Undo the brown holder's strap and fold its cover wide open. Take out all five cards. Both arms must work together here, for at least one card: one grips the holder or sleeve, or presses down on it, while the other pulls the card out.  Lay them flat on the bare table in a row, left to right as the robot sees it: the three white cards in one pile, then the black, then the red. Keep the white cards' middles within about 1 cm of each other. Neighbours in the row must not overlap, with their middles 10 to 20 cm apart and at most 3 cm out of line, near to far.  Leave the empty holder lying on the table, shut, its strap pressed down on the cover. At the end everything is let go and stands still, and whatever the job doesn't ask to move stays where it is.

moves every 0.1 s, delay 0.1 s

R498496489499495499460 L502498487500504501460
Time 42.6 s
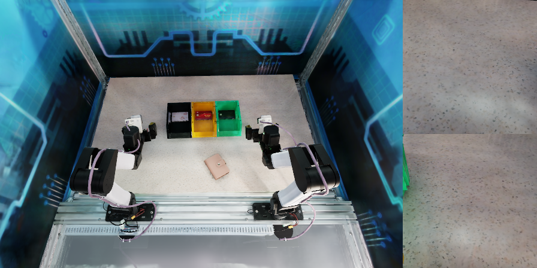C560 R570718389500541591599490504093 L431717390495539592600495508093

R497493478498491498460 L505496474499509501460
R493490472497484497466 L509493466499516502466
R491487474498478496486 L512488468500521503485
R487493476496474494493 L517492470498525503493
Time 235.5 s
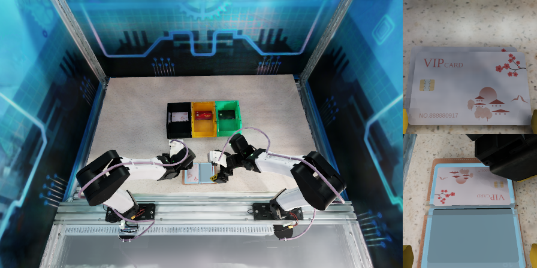C560 R510723333422563497497502600080 L475734355502576564600499498084

L498497508504496501500
L498497507503496501500
L498497506503497501500
L498497505503497501500
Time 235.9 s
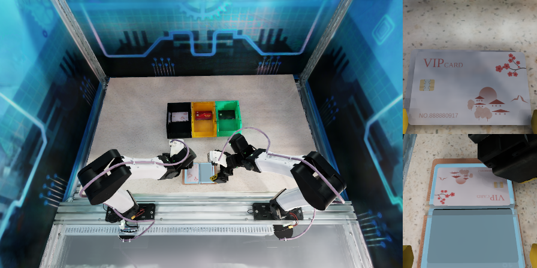C560 R510723333422563497497502600080 L476734355502576565600499498084

L498497505503497501500
L498497505503498501500
L498497505503498501500
L498497505503498501500
L498497505503498501500
L498497505503498501500
L498497505503498501500
L499497504503498501500
L500497504503498500500
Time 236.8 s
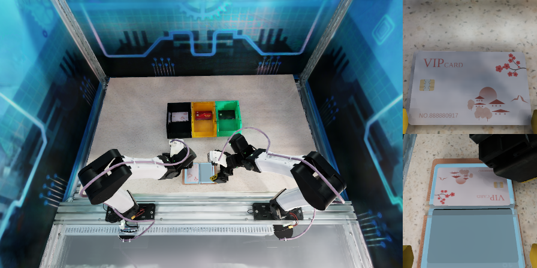C560 R510723333422563497497502600080 L475734356500576565600500499084

L501497503
L502498502
L502498502
L502498501
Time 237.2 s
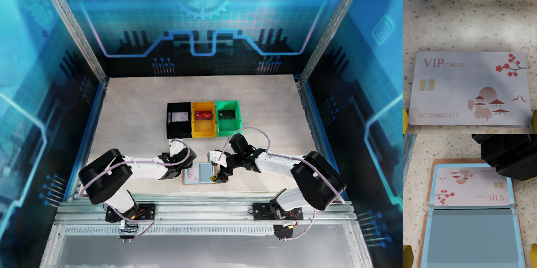C560 R510723333422563497497502600080 L475734356499575566600501500084

L502498501
L502498501
L503498501
L503498501
L502499501
L502498501
L502499501
L502499500
L502499500
R500500500500500501510 L502499500500500499514
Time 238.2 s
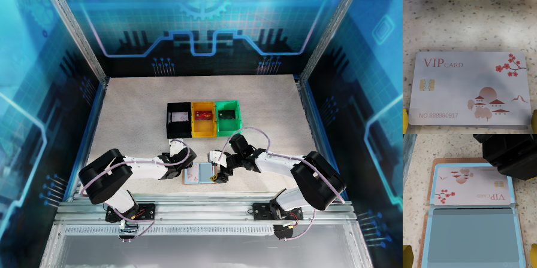C560 R510723333423563497497502600082 L475734356499575567600500501086

R500500500500500501510 L502499500500500499506
R500500499500500500506 L502499500
L502499500
L502499500
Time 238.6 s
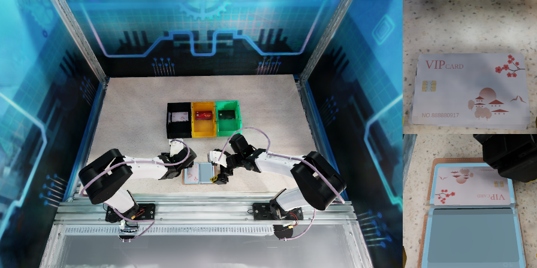C560 R510723333423563497497502600090 L475734356499575567600500501091

L502499500
L501494500
L501489499
L499485498
L497482496
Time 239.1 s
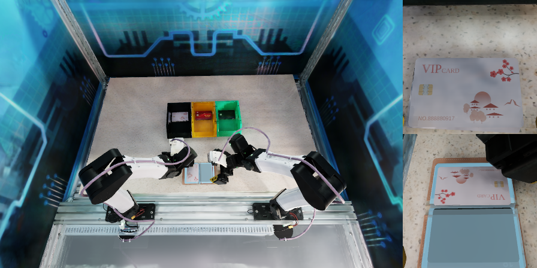C560 R510723333423563497497502600090 L476732357500574567600499501091

L496480496
L495481495
L498482489499504501500
L500482483500508501500
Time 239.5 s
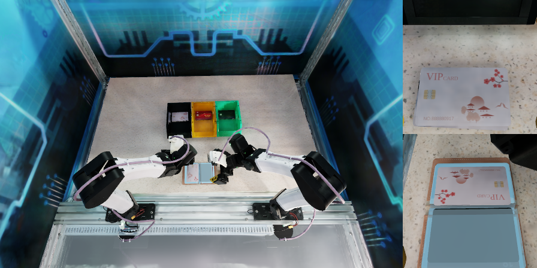C560 R510723333422563497497502600090 L476726357501573568600498501091

L502486481501515501500
L504492480502522501500
L502502479501526502500
L507506479501530501500
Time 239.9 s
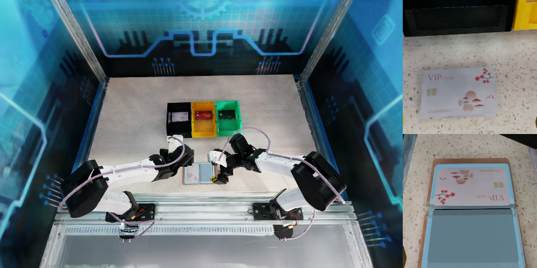C560 R510723333422563497497502600090 L476721353511571570599497488091

L512503482502531499500
L516501483504533497500
L516500484504533496500
L516500483505533496500
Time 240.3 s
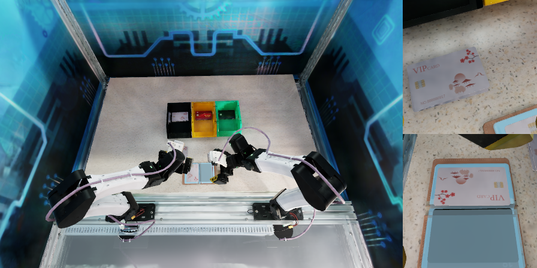C560 R510723333422563497497502600090 L478722348531569565592496460091

R490501500 L518499483505534495500
R480501500500501498500 L518499482506534495500
R472504500501501495500 L518499481506534494500
R468506505501502493500 L519499479506535494500
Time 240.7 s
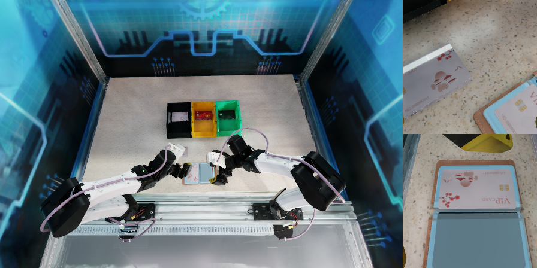C560 R506723331424565495495502600090 L479723345546567559581496441091

R471507510502503493500 L520498479507536493500
R476509510502504494500 L520498478507536493500
R483511508502503494500 L519498477508537492500
R486512507502503495500 L519500476507537492500
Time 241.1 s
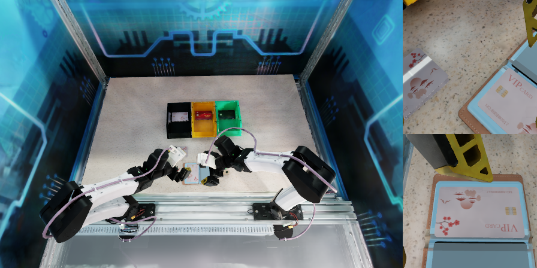C560 R499725331429570496496502600090 L481724342562563547563496422091

R488510508502503496500 L517503475507537493500
R489508507502502497500 L517504474507537493500
R490505507 L514500477507530493500
R491503506 L512499478507528492500
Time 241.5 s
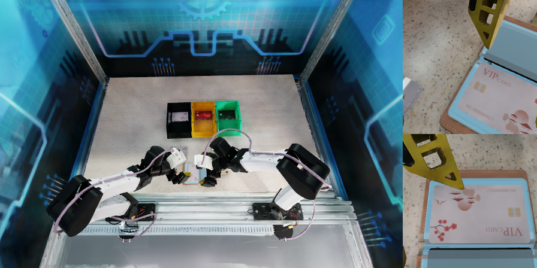C560 R498728332431573497497501600090 L483727339573561531541497409091

R491503506 L511499480507527492500
R491503505 L509502481505526492500
R491503505 L508502481505526492500
R491502505 L509498484507527491500
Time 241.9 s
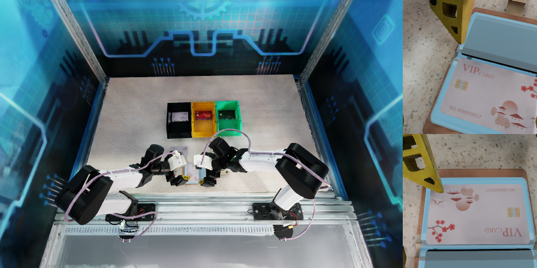C560 R498728332432573498498501600090 L484731336579559516522497403091

R491501506 L510495487508527490500
R491501505 L510491490507522491500
R491501505 L508488489506516491500
R492502505 L506489488504512492500
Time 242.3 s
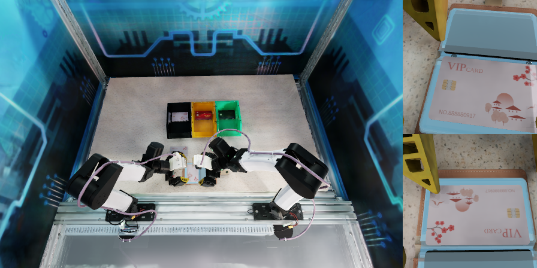C560 R498728332432573498498501600090 L485731336582556508509502400091

R492502505 L504491488501509493500
R492502505 L504492489501508494500
R492502505 L503493490500507494500
R492502505 L503493490500507494500
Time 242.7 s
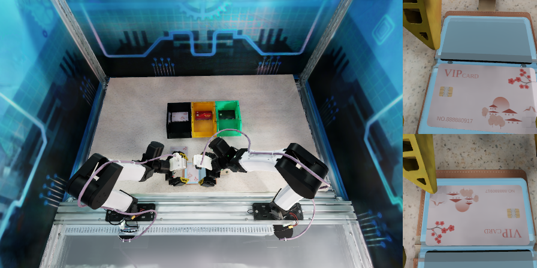C560 R497729332432573498498501600090 L485731336583555507507502400091

R493501504 L503493490500507494500
R495499503 L503493490500507495500
R497499502 L503493490500507495500
L503493490500506495500
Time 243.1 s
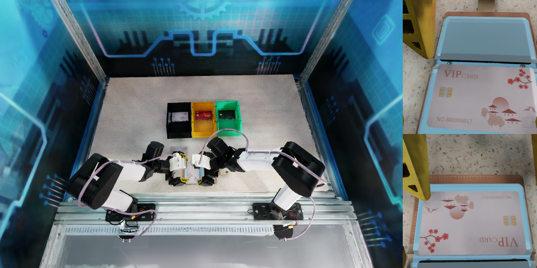C560 R496728333431573499498500600090 L485731336583555507507503400091

L503493490500506495500
L503493490500506495500
L503493490500506495500
L503493490500506495500
L503493490500506495500
L503494491500506495500
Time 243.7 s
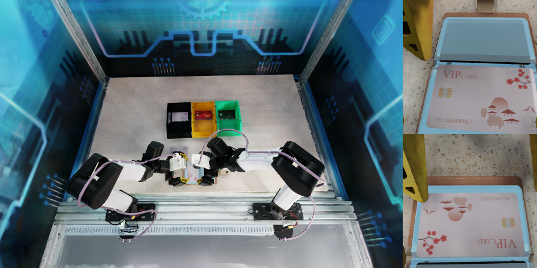C560 R495729333431573499498500600090 L486731335584554506506503400091

L502495492500505496500
L501496494499503497500
L500497496499502498500
L500498497
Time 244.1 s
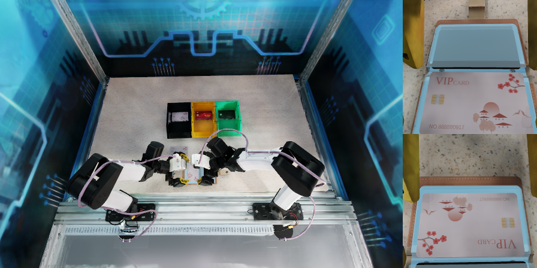C560 R495729333431573499498500600090 L486730334585552504503503400091

L500498497
L500498497
L500498497
L500498497
R500501500 L499501496499501499489
R499503500 L499503496498501500489
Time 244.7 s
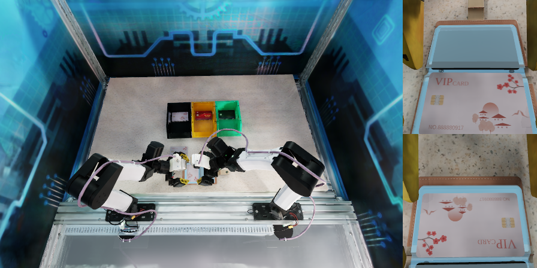C560 R495729333431573499498500600090 L486730334585552503502502400086

R498504500499500499500 L498505495497501500494
R497504500 L498508495496501501500
R497502500 L498510494495501501500
L497512494494501502500
